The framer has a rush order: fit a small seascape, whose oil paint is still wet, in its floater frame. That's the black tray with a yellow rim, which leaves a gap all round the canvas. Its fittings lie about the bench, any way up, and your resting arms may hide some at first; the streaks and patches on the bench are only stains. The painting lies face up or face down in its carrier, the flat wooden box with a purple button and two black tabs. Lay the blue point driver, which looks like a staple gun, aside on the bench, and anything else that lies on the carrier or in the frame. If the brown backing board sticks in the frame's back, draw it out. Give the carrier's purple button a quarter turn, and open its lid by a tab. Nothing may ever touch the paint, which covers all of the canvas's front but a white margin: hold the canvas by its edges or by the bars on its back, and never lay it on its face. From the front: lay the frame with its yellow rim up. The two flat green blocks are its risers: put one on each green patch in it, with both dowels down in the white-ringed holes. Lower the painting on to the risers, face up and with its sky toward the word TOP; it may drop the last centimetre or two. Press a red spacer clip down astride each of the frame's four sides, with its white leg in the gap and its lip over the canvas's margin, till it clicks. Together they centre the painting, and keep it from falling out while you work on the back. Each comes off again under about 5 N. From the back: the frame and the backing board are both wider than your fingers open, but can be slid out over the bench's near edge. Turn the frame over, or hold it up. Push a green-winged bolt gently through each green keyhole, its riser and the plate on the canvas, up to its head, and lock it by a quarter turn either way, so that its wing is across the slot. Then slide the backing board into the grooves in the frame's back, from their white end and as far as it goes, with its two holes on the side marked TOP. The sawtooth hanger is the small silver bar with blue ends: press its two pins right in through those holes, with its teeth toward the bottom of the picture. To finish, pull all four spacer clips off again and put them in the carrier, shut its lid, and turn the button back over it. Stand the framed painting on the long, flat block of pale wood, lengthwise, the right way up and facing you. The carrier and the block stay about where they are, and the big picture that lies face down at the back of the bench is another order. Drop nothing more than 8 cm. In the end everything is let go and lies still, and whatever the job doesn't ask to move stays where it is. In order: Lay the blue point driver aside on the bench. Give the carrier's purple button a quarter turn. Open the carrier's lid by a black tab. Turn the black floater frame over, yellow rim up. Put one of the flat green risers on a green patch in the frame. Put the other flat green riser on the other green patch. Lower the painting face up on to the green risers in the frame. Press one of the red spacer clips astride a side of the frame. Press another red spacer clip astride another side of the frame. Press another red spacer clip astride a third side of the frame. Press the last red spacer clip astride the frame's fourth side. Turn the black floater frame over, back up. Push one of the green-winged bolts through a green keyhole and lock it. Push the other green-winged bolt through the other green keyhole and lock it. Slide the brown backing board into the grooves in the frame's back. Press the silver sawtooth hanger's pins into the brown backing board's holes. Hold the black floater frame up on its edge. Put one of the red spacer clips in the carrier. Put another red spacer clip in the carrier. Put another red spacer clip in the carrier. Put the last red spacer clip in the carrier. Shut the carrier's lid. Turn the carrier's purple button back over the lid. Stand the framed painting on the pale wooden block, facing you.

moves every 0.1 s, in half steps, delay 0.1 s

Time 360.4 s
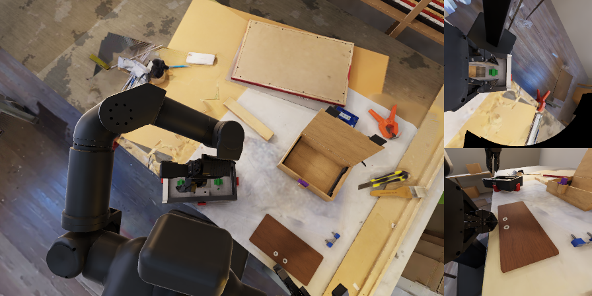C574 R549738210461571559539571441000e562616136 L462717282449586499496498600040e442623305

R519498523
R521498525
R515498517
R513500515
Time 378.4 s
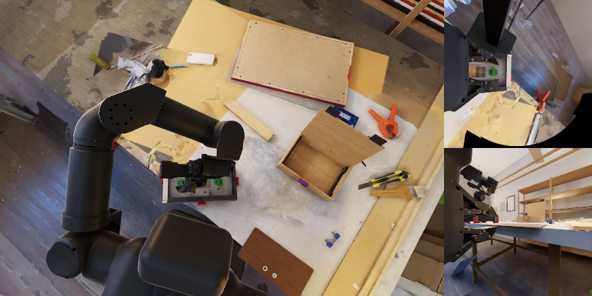C574 R536739196516503599500600497029e527650120 L462717282449586499496498600040e442623305

R504506504
R504506504502502500500
R506504504502504500500
R504506504
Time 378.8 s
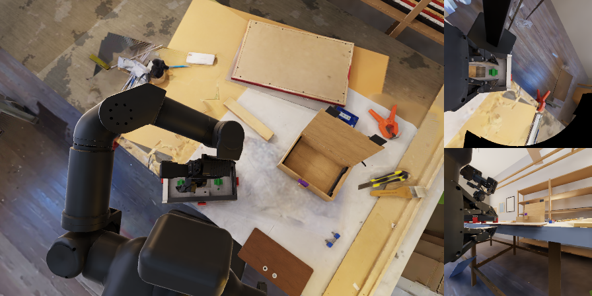C574 R536740196517502599500600498029e528652121 L462717282449586499496498600040e442623305

R504506504504502500500
R506506504
R506502502
R504500500
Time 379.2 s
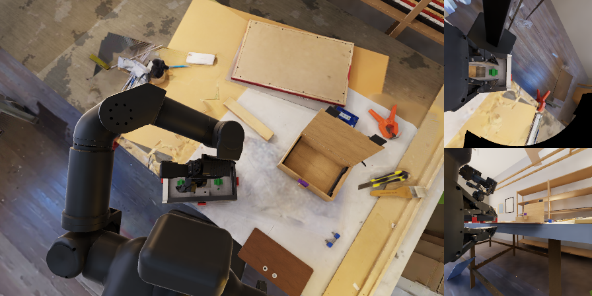C574 R536741197518500598500600500029e528654121 L462717282449586499496498600040e442623305

R504500500
R504500500
R504498502
R504498502
R504500500
R504500500
R504498500
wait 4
R504500508
R505502514
R505502514
R503500514
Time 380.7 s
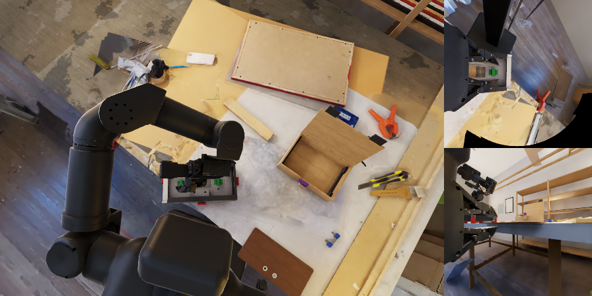C574 R537741198518500598499600500029e528654121 L462717282449586499496498600040e442623305

R503500512
R503500512
R503502512
R503502510
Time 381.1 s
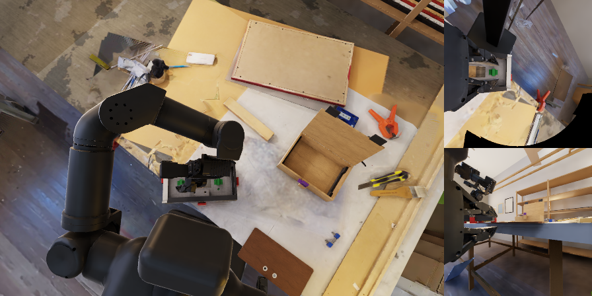C574 R537741201518500598499600500029e528655121 L462717282449586499496498600040e442623305

R504500508e514506501
R504500508e516504501
R499502510
R499502510
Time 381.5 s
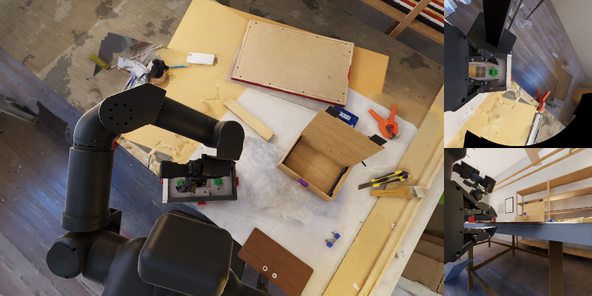C574 R538742202518500598500600500029e530656121 L462717282449586499496498600040e442623305

R502500508
R502500508
R502502508
R502502508500502498500
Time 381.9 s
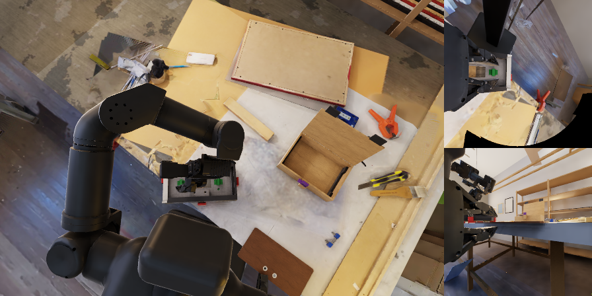C574 R538742204518500598499600500029e530656121 L462717282449586499496498600040e442623305

R501502510
R500500508e508504500
R500500506500500500471e512502501
R498500502500500500471
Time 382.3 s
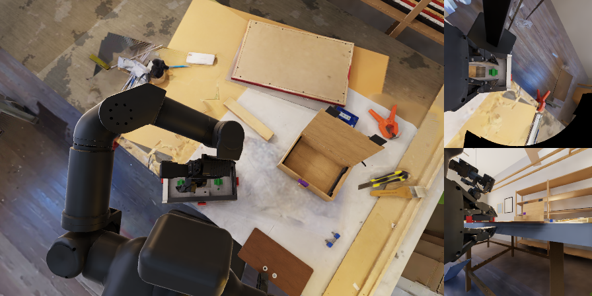C574 R538742205519500598500600500020e530657121 L462717282449586499496498600040e442623305

R500500502500500500480
R500506500
R500508500
R500508500
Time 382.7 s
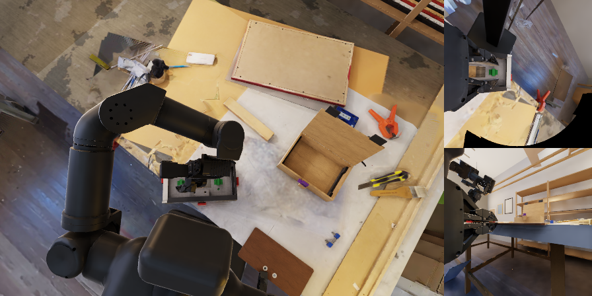C574 R538741205519499598501600501004e531656121 L462717282449586499496498600040e442623305

R500506500
R500506500
R500508498
R500508498
R500508498
R500508498
R500508498
R500508498
R500496502 L500500500500500500490
R502484504 L500500500500500500490
R502474504 L500500500500500500493
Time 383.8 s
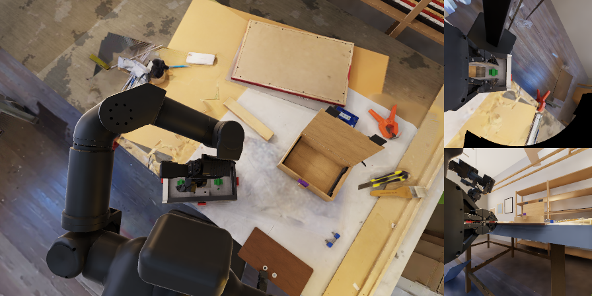C574 R538740206519500598500600500004e531655121 L462717282449586499496498600035e442623305

R504470504
R504472506502498500497 Le489518509
R504480504 Le487522509
R505484510 L498504494
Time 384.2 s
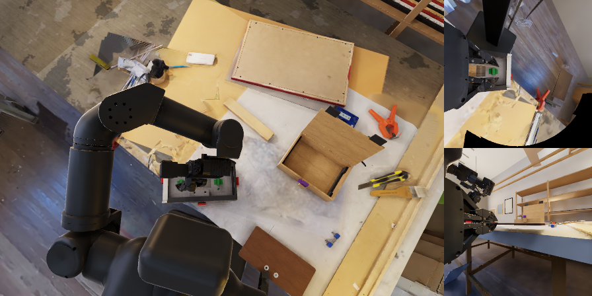C574 R539735207518499598499600501004e532650121 L462716283449586500496498600031e441625306

R505482518
R507478520502498502497
R509478521
R509480521 Le490518507
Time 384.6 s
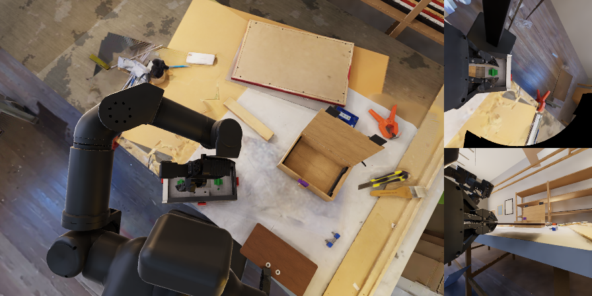C574 R540731211518499598498600501004e534648121 L461717282449586499496498600031e440627307

R507478520502500502497 Le490520507
R507478520 L500502496
R505486514
R505486514502498500497
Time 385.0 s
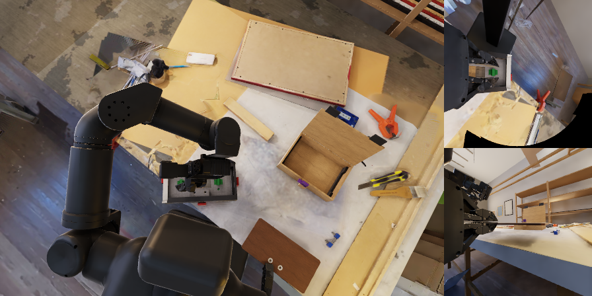C574 R541727214518498598497600502004e535646121 L461717282449586499496498600031e439628308

R507484518
R507480522502498502497
R507478522
R507478522502498502497
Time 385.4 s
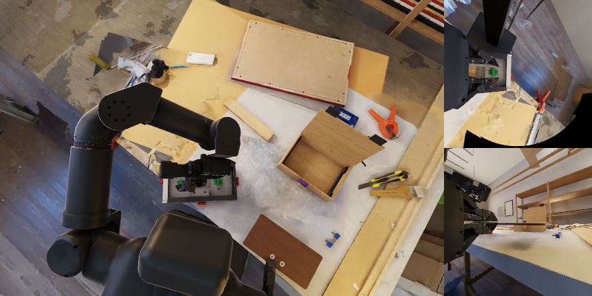C574 R542723218517498599496600503004e537644121 L462717282449586499496498600031e439629308

R507480520
R507480520504498500497 Le496508504
R505486514 Le496510504
R505488516
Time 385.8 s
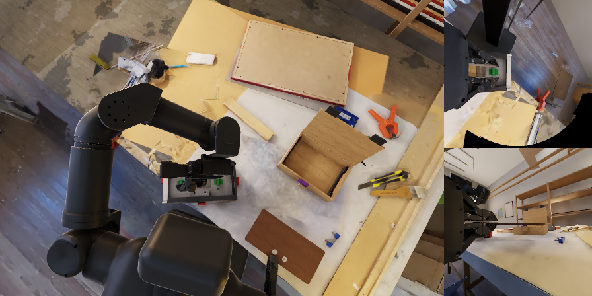C574 R543720222516496599495600505004e539643121 L462717283449586499496498600031e439629308

R507486522502498502497
R507482524
R507482524
R507484524502498502497
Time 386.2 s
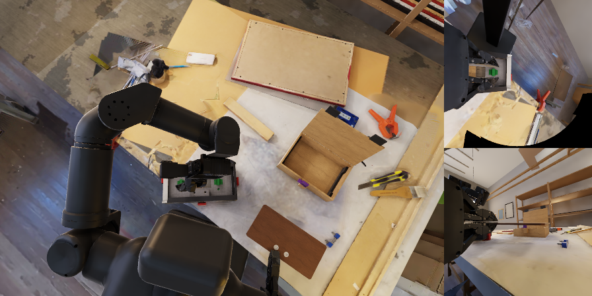C574 R544717226515496599494600506004e541643122 L462717282449586499496498600031e439630308

R507484524
R506482526502496502497
R505486518
R503490518e496504500
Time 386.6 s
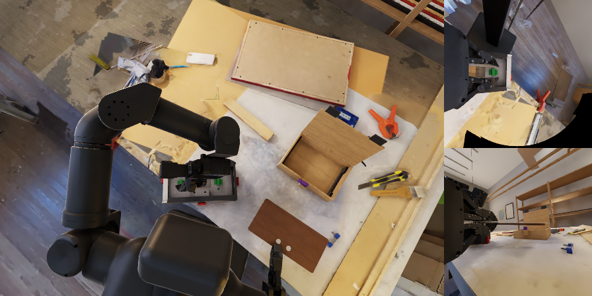C574 R546714231514495599492599507004e543643122 L462717282449586499496498600031e438630308

R505492524e496508500
R508486529504498500497
R508486529
R506488530502496500497
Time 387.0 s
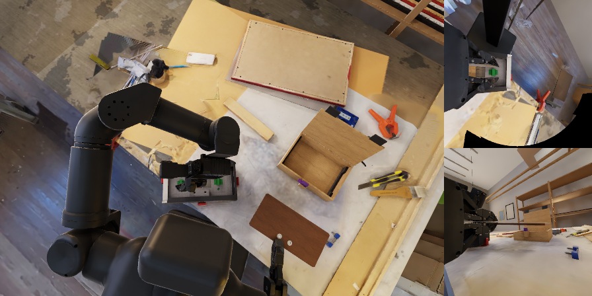C574 R547713236513494599491599507004e544644122 L462717282449586499496498600031e438630308

R506488530
R506486528504498500497
R505490520
R505494522502498502497
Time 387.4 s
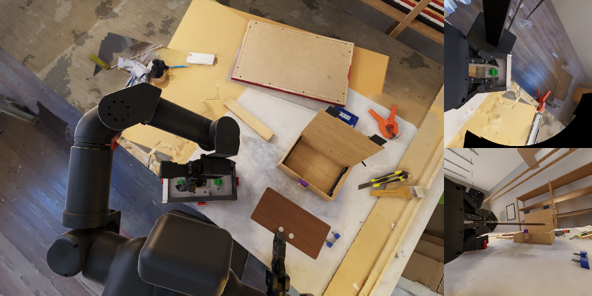C574 R548711240512494599490599508004e546646123 L462717282449586499496498600031e438630308

R504494526502496502497
R504492530
R504494532502496500497
R506494532
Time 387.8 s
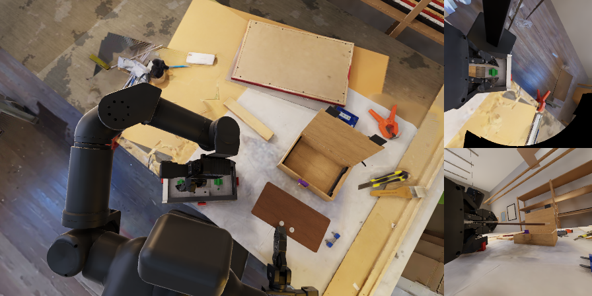C574 R549711246510493599488599508004e549650124 L462717282449586499496498600031e438630308

R506492532504496500497
R506492530
R503494522
R503496522502498500497
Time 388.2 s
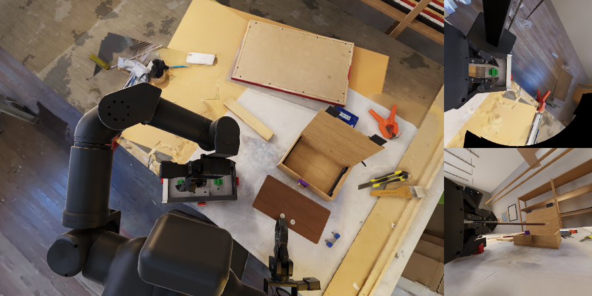C574 R549710251508492599488599509004e551654125 L462717282449586499496498600031e438630308

R502498526502496502497
R502498530
R504498532502496500497
R504498530
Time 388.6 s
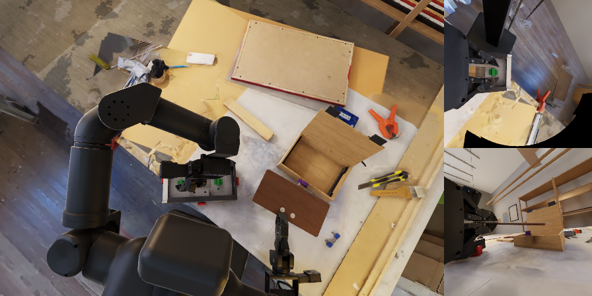C574 R550710257506492599486599509004e554658126 L462717282449586499496498600031e438630308

R502498530502496500497
R502498530
R501498522502496500497
R501498522
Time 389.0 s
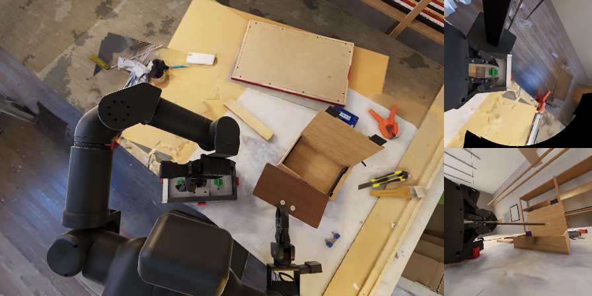C574 R550710262504491600485598510004e556663128 L462717282449586499496498600031e438630308

R500498526500496500497e506524508
R500498530502494500497
R502496530
R500498532502496500497
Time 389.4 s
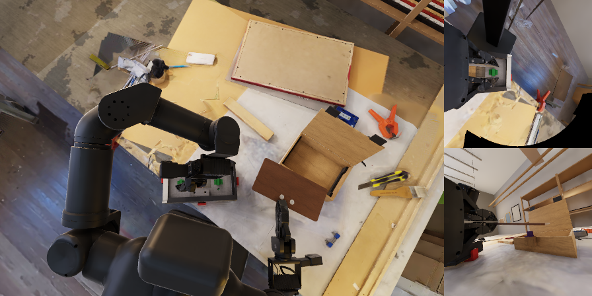C574 R550710267501491600484598509004e558667130 L462717282449586499496498600031e438630308

R498498532502496500497
R498498532502494500497
R499498520
R497498520
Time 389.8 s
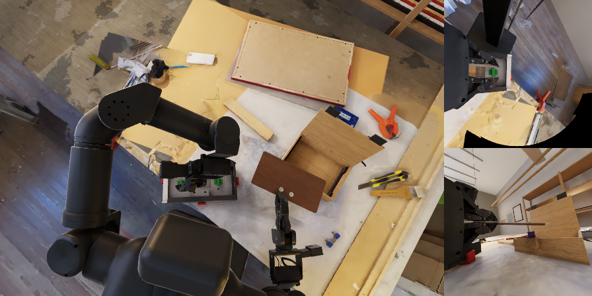C574 R550709273498490599484598510004e561672134 L462717282449586499496498600031e438630308

R494500526500496500497
R494498530500494498497
R492498530500494498497
R492498530502494500497
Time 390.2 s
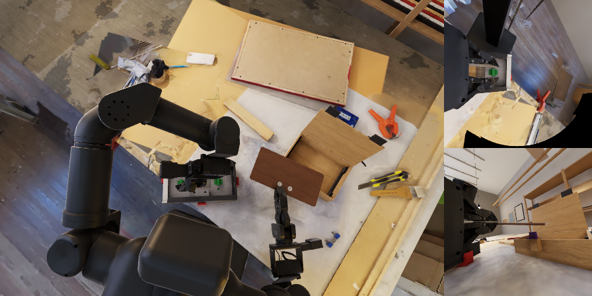C574 R549710278495490599484598509004e563676137 L462717282449586499496498600031e438630308

R494498532502494500497
R494500532502494500497
R495498522
R493500520500494498497
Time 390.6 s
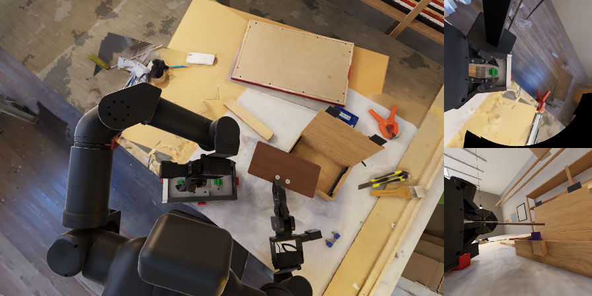C574 R547710284491489599483598509004e566680141 L462717282449586499496498600031e438630308

R489500523500492498497
R488500527500492498497
R488500529500492498497
R488500529502492498497
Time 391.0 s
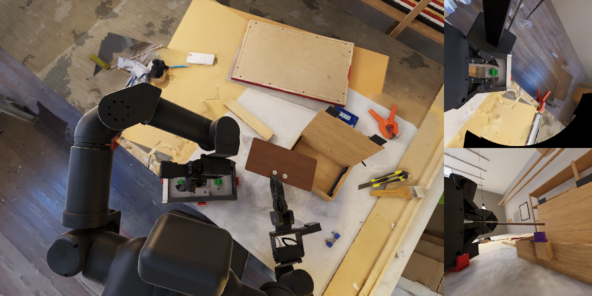C574 R545710289486490598483598507004e569683145 L462717282449586499496498600031e438630308

R490500527502492498497
R490500525500494498497
R493498522500496498497
R491500517500494500497
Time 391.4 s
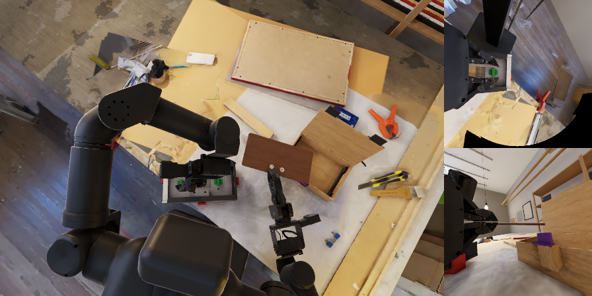C574 R543710293481490598484598507004e571686150 L462717282449586499496498600031e438630308

R489502515500494498497
R489502515500494496497
R489502513500494498497
R493502514500494498497
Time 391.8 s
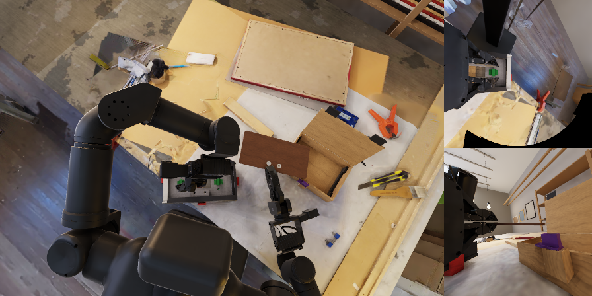C574 R541711296477490597485599506004e572688153 L462717282449586499496498600031e438630308

R493502512
R493502512500496498497
R493502510
R495500510500496498497
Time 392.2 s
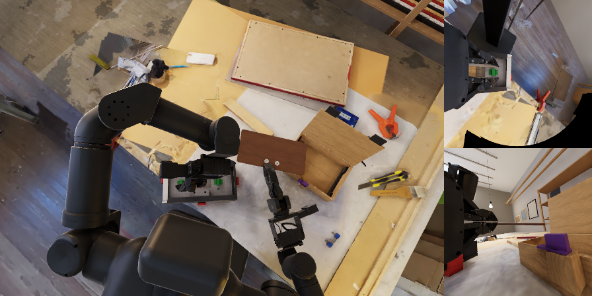C574 R539711298474490596485599506004e573689155 L462717282449586499496498600031e438630308

R496500508
R498500508
R496502506500496498497
R496502506
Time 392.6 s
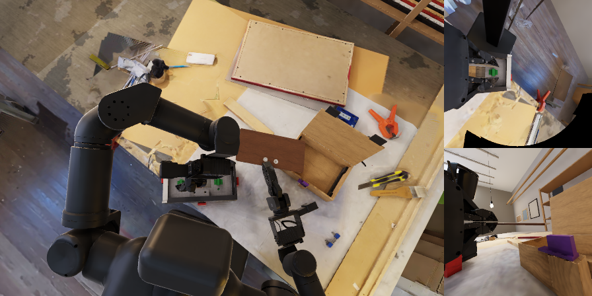C574 R538711299472491595486599505004e574690157 L462717282449586499496498600031e438630308

R498502508
R496502508500498500497
R496500508
R496500508500496498497
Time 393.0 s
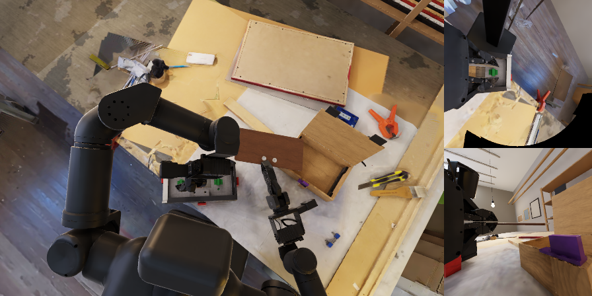C574 R537712301470491595486599505004e574691158 L462717282449586499496498600031e438630308

R496500506
R498502506
R496502506500498498497
R498500506
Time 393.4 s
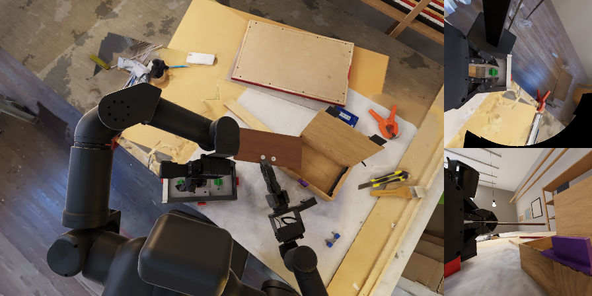C574 R537712301469491595487599505004e575691159 L462717282449586499496498600031e438630308

R500500502
hold
hold
L500476500
L500454500
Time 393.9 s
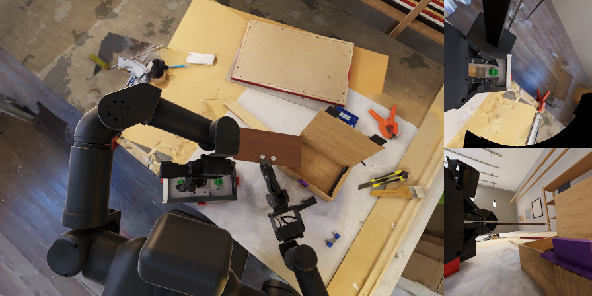C574 R536712302468491594487599505004e575691160 L462715282449586498495499600031e438627307

L500430504
L500416504
L502448506
L502484506
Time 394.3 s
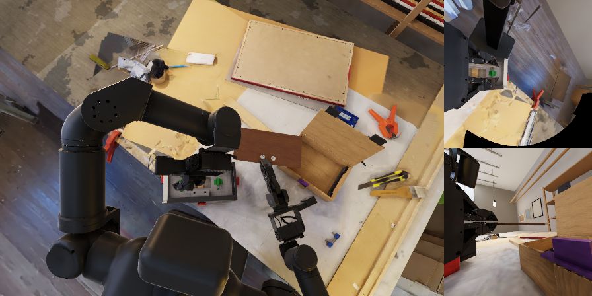C574 R536712302468491594487599505004e575691160 L462702282450586499495499600031e437618305

hold
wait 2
L501504488494496500500e496508504
L505512452478478497500e479530517
L518516409456456493500e456560529
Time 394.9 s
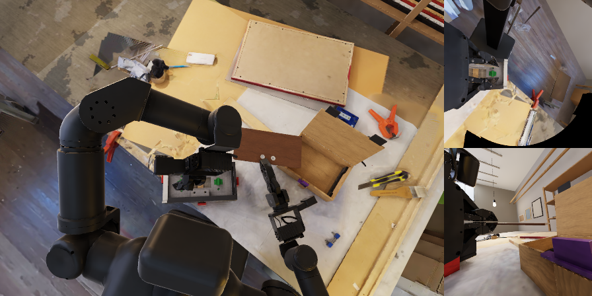C574 R536712302468491594488599505004e575691160 L462702279450586493492503600031e436619305

L533506384436438494500e436588534
L553488379424422495500e420608531
L574470398418412499500e405620520
L588454437418408503500e400622504
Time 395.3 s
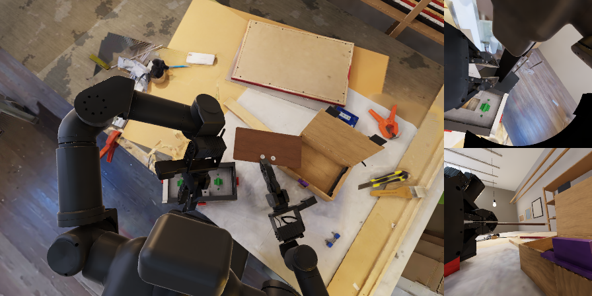C574 R536712302468491594488599505004e575691160 L474699253477565427443552564031e420638310

L591454483419408509500e397614488
L581466525427414512500e403598474
L563484550439426514500e416578469
L543498555455444513500e436556470
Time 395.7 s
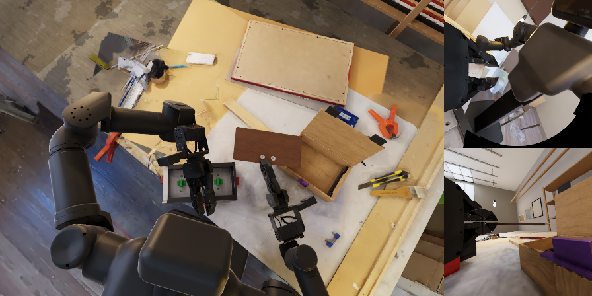C574 R536712302468491594488599505004e575691160 L491691256530518406421560487031e402657308

L522504539473466508500e461532480
L507502518490486503500e485512491
L502500506
hold
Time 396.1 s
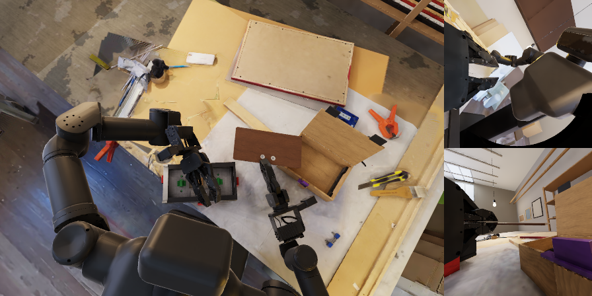C574 R536712302468491594488599505004e575691160 L494691261543509410422555469031e395663304

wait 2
L506490498494498498500e498506498
L516460493476490495500e492518492
L529424492452478491500e481530483
L536396504431468488500e471544474
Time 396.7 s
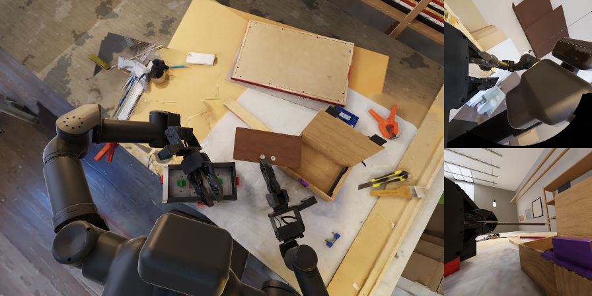C574 R536712302468491594488599505004e575691160 L497684261549496413427552456031e394665303

L536384534412462491500e464554464
L530394574398456496500e457556453
L519424613390452503500e451554445
L508474641383452511500e448548439
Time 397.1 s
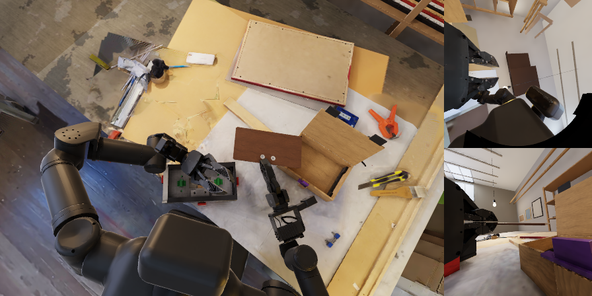C574 R536712302468491594488599505004e575691160 L505661274570445454451509413031e386675295

L495532646381456519500e448540435
L484590627382462525500e448530433
L474632593388468529500e450520435
L469654548396476532500e454512439
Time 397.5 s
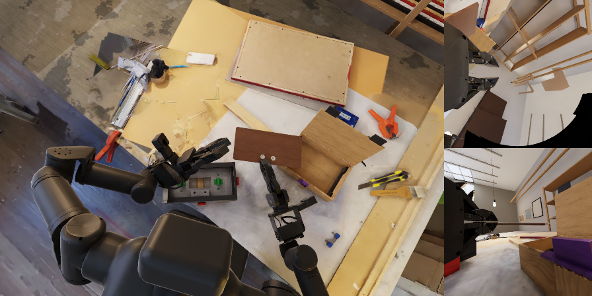C574 R536712302468491594488599505004e575691160 L504676307583459538489422438031e375682281

L468652506408484531500e459502447
L469630478424492526500e466498458
L476596468445496519500e476496468
L485554475469498510500e487498481
